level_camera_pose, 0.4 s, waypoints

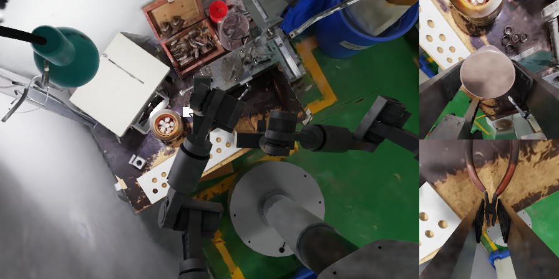R 157 985 52, 0 99 17, 100 0 -4, 17. L -22 896 104, 0 100 -1, 1 1 100, 58. Camera 1025, 0 100 3, 100 0 0
R539746263500599517600500496017 L494724276500600499501501600058

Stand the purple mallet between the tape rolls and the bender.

R540749263500599517600500496000 L494729276500600500501500600017
